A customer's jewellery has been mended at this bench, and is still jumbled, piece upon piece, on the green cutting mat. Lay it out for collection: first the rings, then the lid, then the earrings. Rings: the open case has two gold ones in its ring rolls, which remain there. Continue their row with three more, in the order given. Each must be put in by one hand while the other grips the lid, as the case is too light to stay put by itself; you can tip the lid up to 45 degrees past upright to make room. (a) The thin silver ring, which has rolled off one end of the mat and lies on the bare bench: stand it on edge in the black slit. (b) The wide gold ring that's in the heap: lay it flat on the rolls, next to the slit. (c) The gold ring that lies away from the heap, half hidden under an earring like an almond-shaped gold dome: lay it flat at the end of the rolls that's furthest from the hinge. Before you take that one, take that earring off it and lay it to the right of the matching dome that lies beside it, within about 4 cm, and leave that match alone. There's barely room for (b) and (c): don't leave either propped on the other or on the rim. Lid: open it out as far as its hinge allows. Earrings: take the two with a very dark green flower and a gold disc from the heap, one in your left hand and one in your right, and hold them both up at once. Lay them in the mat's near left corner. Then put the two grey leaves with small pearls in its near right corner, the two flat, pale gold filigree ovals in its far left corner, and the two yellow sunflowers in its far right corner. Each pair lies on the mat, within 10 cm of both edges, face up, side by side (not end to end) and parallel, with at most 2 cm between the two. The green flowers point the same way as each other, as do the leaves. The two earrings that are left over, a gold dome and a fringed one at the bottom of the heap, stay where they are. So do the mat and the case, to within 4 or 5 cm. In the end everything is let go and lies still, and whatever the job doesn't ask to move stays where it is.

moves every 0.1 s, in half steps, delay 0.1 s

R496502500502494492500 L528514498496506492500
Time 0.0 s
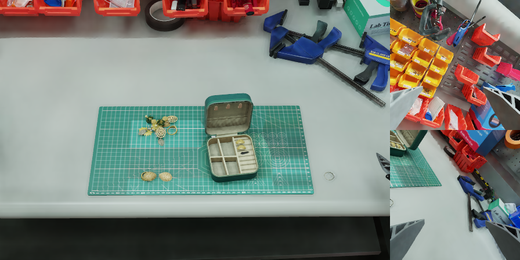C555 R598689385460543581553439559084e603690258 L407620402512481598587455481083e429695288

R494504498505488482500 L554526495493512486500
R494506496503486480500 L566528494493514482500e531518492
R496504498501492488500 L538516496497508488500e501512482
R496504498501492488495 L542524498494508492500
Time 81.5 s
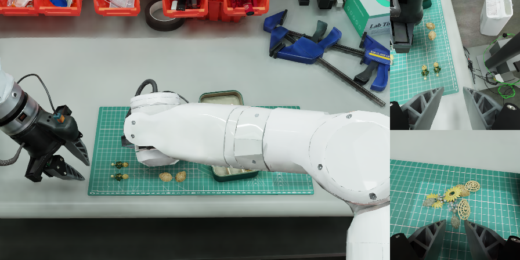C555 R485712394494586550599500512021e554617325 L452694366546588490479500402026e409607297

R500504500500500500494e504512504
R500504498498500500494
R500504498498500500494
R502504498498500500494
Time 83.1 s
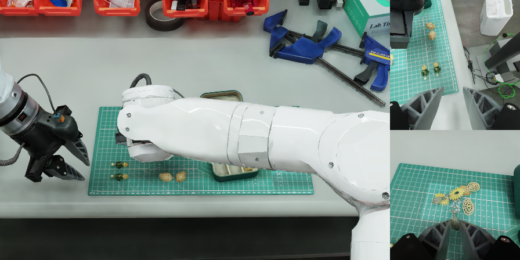C555 R483704391494587550599500512011e555617325 L452694366546588490479500402026e409607297

R500494502
R500494502
R498494502
R500494502
R498494502
R500496502
hold
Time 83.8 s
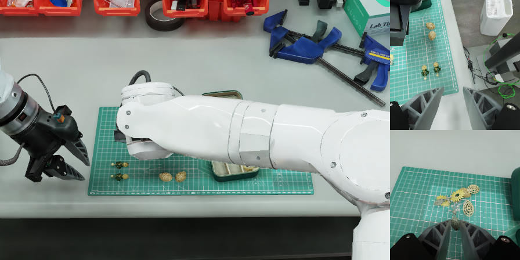C555 R483704391494587550599500512011e557616325 L452694366546588490479500402026e409607298

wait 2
R528490496500506500500 L509500513500494500500
R557482489498514500500 L517500525500490500500
R569480488498518500500 L519502527500488502500
R541488490498510500500e538512498 L511502517500492502500
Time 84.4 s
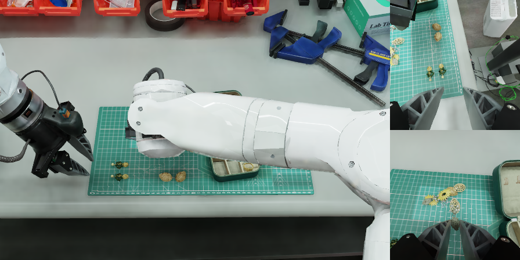C555 R493700390498587549600500503011e562615324 L454695370546589493485500401026e410606299

R541494488498508500500e542516498 L513502517500492500500
R555496481498514502500 L517504525500486500500
R569492484500516500500 L521506527500486502500
R543494488500510500500 L513504517500492502500
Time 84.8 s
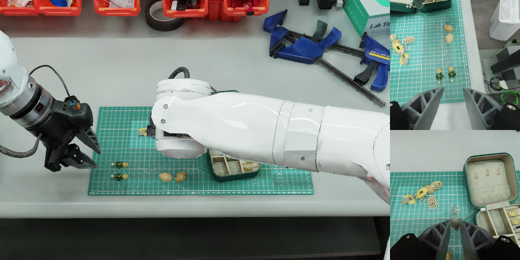C555 R504698387503587549600500494011e571615322 L458695375546589497493500400026e413607301

R545500486498510500500 L515504521500490500500
R561500483498514500500 L520506531500484500500
R555500489500512500500 L519506525500488500500
R547500487500510500500 L522506529500486500500
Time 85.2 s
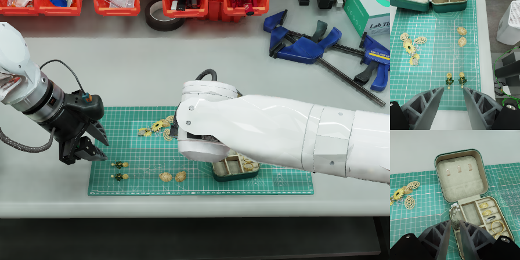C555 R514698385506587548599501486011e578614319 L461696379546589500502500400026e416607304

R553500485500512500500 L526508540500480500500
R559502485498514500500 L532510542500480500505
R559504483498514498500e539512484 L530512542500478500505
R559504485500514498500e539512482 L530512542500478500500
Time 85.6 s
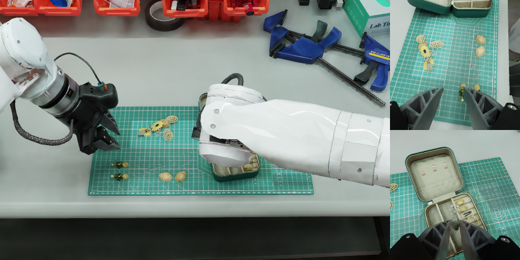C555 R526698382512587547597500476011e586615316 L467698388545589508518500402029e420609307

R555506483500512500500 L530510542500480500500
R557508483500512500500 L532512542500480498500
R557510485500514500500 L532512542500480498500
R557514485500514500500 L530516540500480498500
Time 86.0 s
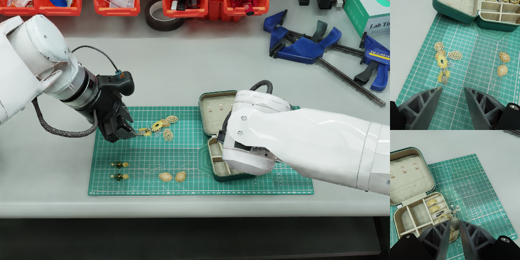C555 R539699379517587546594500466011e594617311 L474701398543589516535500406030e424612312

R555516485502514500500 L530516540502478496500e511526517
R553520485502514498500 L517512521500488498500e502520508
R547522485500512498500 L508502502
R533518490500508500500
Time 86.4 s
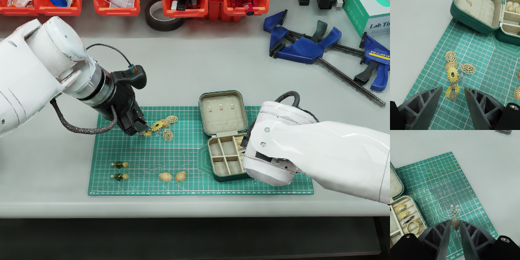C555 R548702376521587545591500458011e599618308 L477703402543588519541500409030e426614314

R522520493500506500500
R516524495500506500500
R512526495
R510520495500504500500
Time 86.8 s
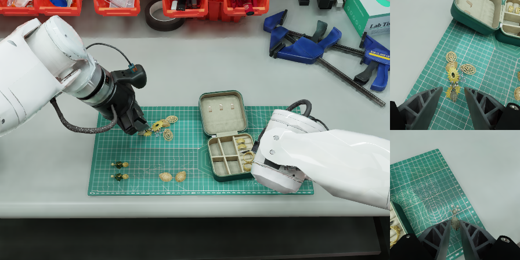C555 R552706376523587545589500454011e601620307 L477703402543588519541500409030e426614314

R508518494e498496502
R506512496e496492502
R502512498
R500514500500502500500
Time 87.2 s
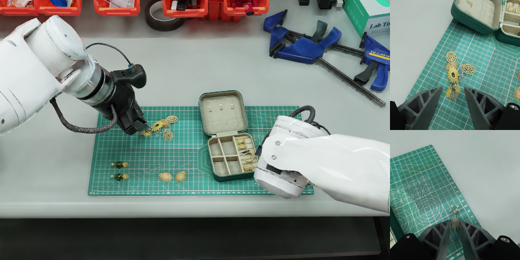C555 R553708375523587544588501452011e601620307 L477703402543588519541500409030e426614314

R500518498
R500514500
R498508498498500498514
R498502500500500500508
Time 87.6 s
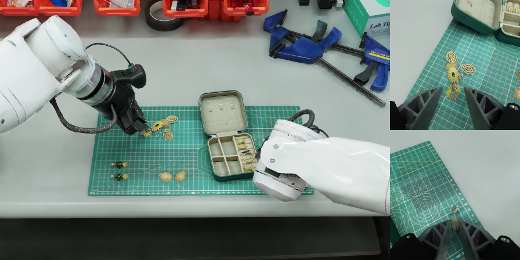C555 R553711375524587544587500452016e600620307 L477703402543588519541500409030e426615314

hold
hold
hold
hold
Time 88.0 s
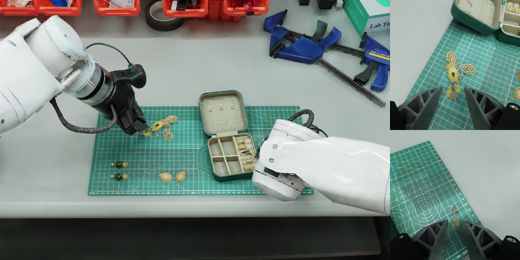C555 R553710375523587544588500453019e602619305 L477703402543588519541500409030e427616314

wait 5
R502478500498492500500 L506518504500502500500
R502456500498486500500 L512534507500506500500
R524450503500478500500 L514538503500506500495
R544460498498470500500 L508532502500502500495
R554472497498474502504 L504520500
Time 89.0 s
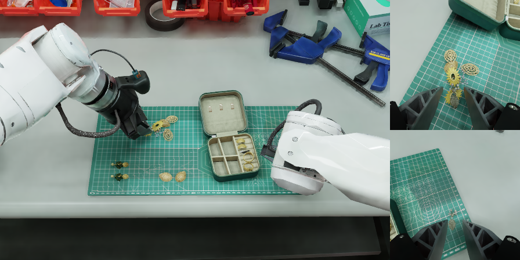C555 R558703375516587546595499468019e607620299 L478709403544588518539499408026e428618316

R552478497500476502500 L504512500
R552482497500476502500 L504504500502502500495
R552482497500476502500 L502502500502502500495
R552482499500476502500 L502500498500500500494
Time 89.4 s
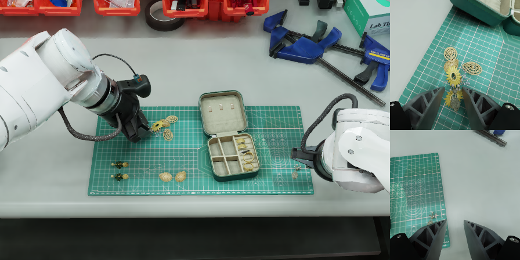C555 R568699374506588547599499488023e617625285 L478711403544588518538500408022e428619316

R554482499502476502500 L502498500500500500494
R556482499504478502505 L502498500500500500494
R552482499504478502505 L502498500500500500494
R532486502502488500500 L502498500500500500494
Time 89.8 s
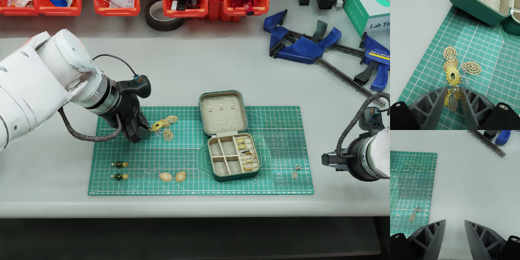C555 R579696373496588548600500508027e622632274 L478711403544588518539500408014e428619316

R530490504502490500500 L502490498500500500495
R530492502502484500500 L500484498500500500495
R534492502504488502500 L500484500500500500495
R522492501502492500500 L498490500500500500507
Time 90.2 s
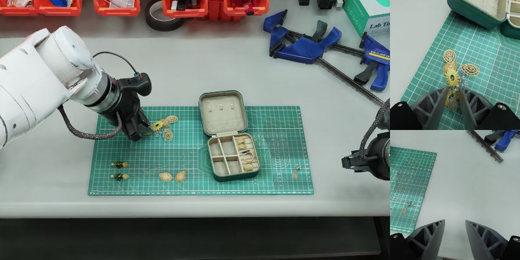C555 R584694374492586550599499516027e623635269 L479708403544588518538500408013e428618316

R512502495498494500500 L498488498
R514508493e500478494 L496484498
R510510493 L496484498
R504504496 L496486498
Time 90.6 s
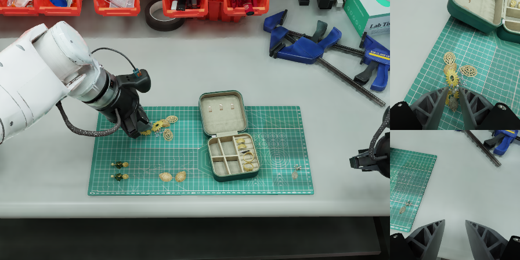C555 R586695373491587549598500519027e623633267 L478705402544588518538500408013e427617315

L496488498
L496486498
L498492498
Re498488500
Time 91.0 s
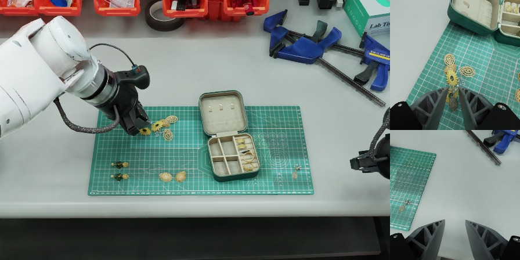C555 R586694373491587549598500519027e623633267 L478703402544588518538500408013e427615314

Re498488500
hold
hold
hold
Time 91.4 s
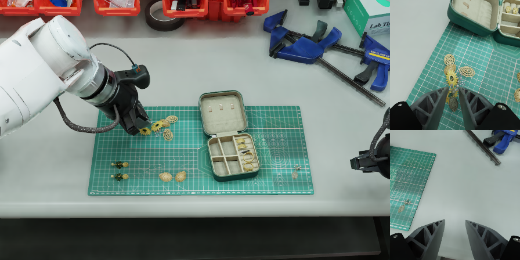C555 R586694373491587549598499519027e623632266 L478703402544588518538500408013e427615314

hold
hold
hold
hold
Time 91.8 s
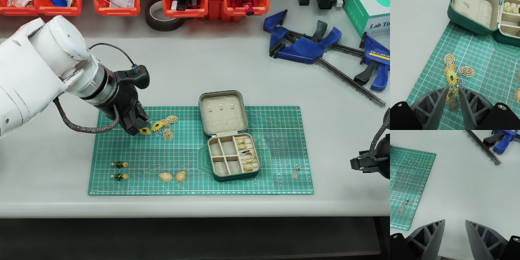C555 R586694373491587549598499519027e623632266 L478703402544588518538500408013e427615314

hold
L525494487500492502500
L551488475498484502500
L572480466498484500500
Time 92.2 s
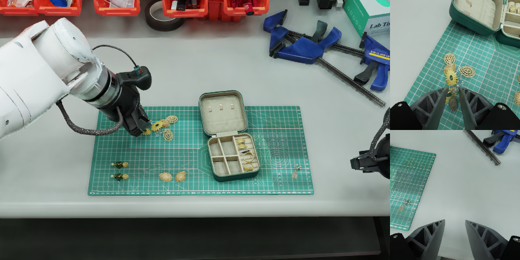C555 R586694373491587549598499519027e623632266 L482702400541589521545500411013e427613313

L570482470498484500500
L572484470498484500500
L574486472500484502500
L576488474500484500500e514498505
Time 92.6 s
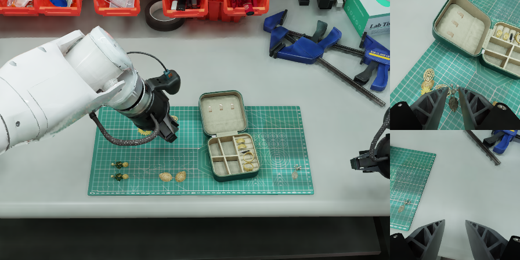C555 R586694373491587549598499519027e623632266 L497699394536590526559500419013e429609312

L577490476500484500500e522498509
L571494478500486500500
L569496478500486500500
L567496482500484500500
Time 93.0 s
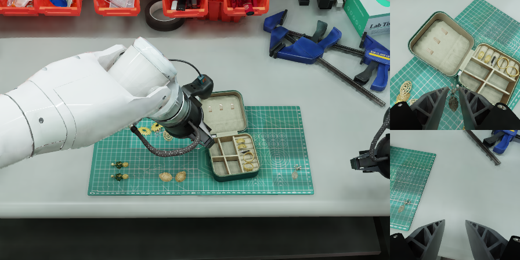C555 R586694373491587549598499519027e623632266 L509698391532590530568500427013e433608314

L567498482498486500500
L563498486500486500500
L559496491502486500500e552484503
L559496489502488498500e552484501
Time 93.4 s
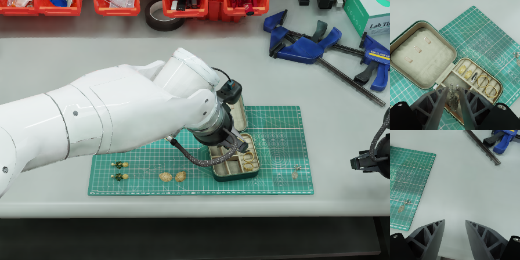C555 R586694373491587549598499519027e623632266 L522698387529590533576500435013e443607315

L552500493502486500500
L553502491500484500500
L557502491502486500500
L559504491502486500500
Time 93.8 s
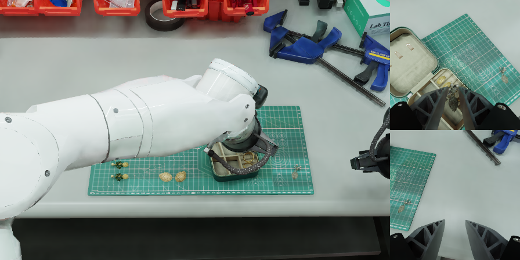C555 R586694373491587549598499519027e623632266 L532698386524590537583501444013e453606316

L559512489500486498500
L557514489502486498500e539534512
L551520491502486498500e535544516
L553524487498488496500
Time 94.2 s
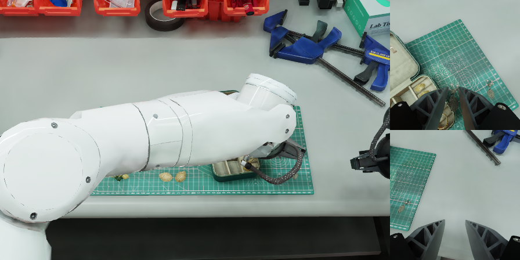C555 R586694373491587549598499519027e623632266 L543701384520589541589501454013e462610317

L537518492500490498500
L522518495500492498500
L514520497500494498500e503542514
L512522497500494500500e499548516
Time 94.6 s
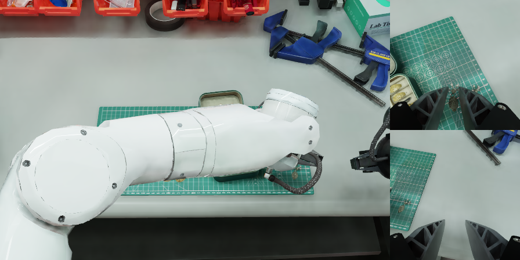C555 R586694373491587549598499519027e623632266 L547706383518589543591501460013e467616319

L516518493498494496500
L514512497
L508510498500496500500
L506512498e502526506
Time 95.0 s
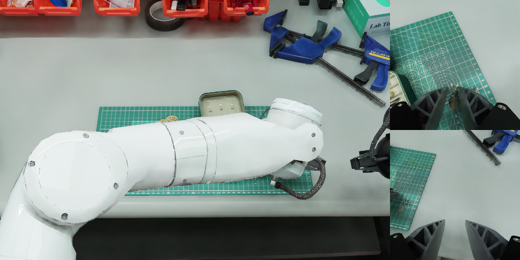C555 R586694373491587549598499519027e623632266 L549708383517588543593500462013e467621321

L504514498e496530508
L504516496
L502508500500500498514
L502502502500500498508
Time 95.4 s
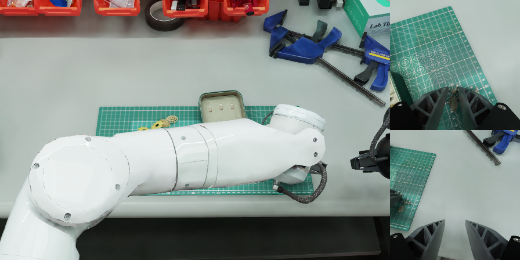C555 R586694373491587549598499519027e623632266 L550711383518588544593500462020e467625321

hold
hold
hold
hold
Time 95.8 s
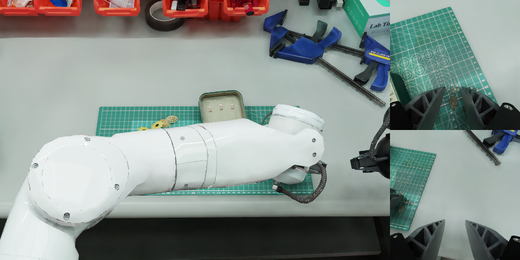C555 R586694373491587549598499519027e623632266 L550711383518588543593500462022e467624321

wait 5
L494470502498492500500
L488440503498486500500
L467440512500482500504
L445464517500480500500e461510508
L437476516498480500500e455522512
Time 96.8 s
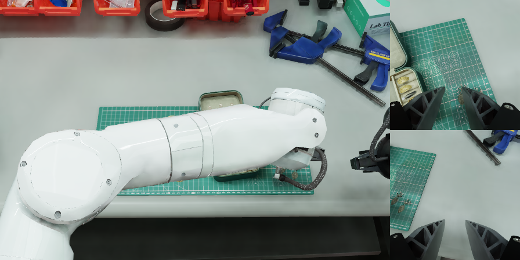C555 R586694373491587549598499519027e623632266 L540701386510589545597501477025e463622321

L445486509496480498500
L441490511498480500500
L439496513500482500500
L443496513500482500500e464514504
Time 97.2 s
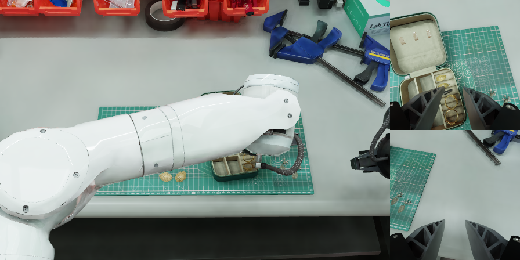C555 R586694373491587549598499519027e623632266 L529699388505589544599500489025e456624322

L443498511500482500506e468518502
L449500509500484498506
L445500513500484500500
L443500513500484502500
